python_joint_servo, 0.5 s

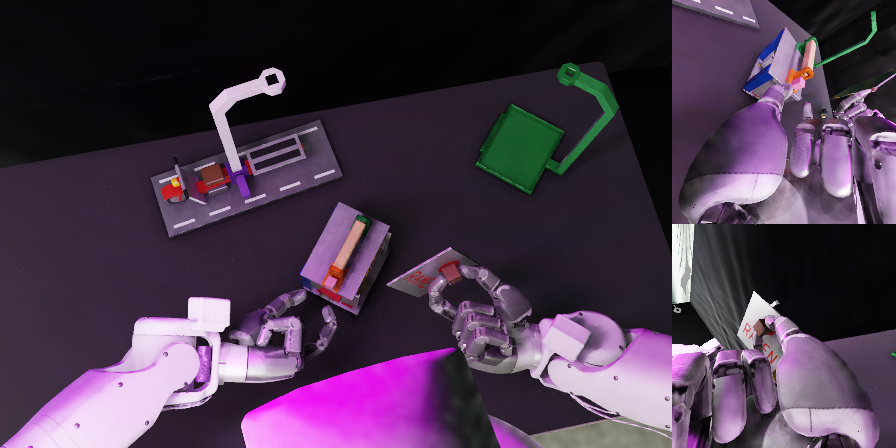R joints 20 -69 24 107 77 27 -39, 329 -156 212, 66 38 65, 28 -93 25, 16, tips -46 -81 198, -45 -105 197, -28 -77 98, -6 -78 91, 12 -85 82. L joints 62 -60 -2 108 116 -39 -24, 345 28 140, 67 -71 -21, -71 -70 11, 30, tips -47 78 196, -46 115 196, -26 79 99, -6 81 93, 13 87 83. Camera 172 34 1059, 29 -6 -96, -21 -98 0
right.servo_j([0.354, -1.208, 0.412, 1.867, 1.342, 0.472, -0.689])
right.gripper.move(0.016)
right.move_thumb(-0.046, -0.081, 0.198)
right.move_index(-0.045, -0.105, 0.197)
right.move_middle(-0.028, -0.077, 0.098)
right.move_ring(-0.006, -0.078, 0.091)
right.move_little(0.012, -0.085, 0.082)
left.servo_j([1.081, -1.056, -0.037, 1.882, 2.028, -0.679, -0.426])
left.gripper.move(0.030)
left.move_thumb(-0.047, 0.078, 0.196)
left.move_index(-0.046, 0.115, 0.196)
left.move_middle(-0.026, 0.079, 0.099)
left.move_ring(-0.006, 0.081, 0.093)
left.move_little(0.013, 0.087, 0.083)

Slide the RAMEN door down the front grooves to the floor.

right.servo_j([1.487, -1.163, -0.471, 1.733, 0.881, 0.465, -0.687])
right.gripper.move(0.000)
right.move_thumb(-0.047, -0.081, 0.198)
right.move_index(-0.045, -0.106, 0.197)
left.gripper.move(0.032)
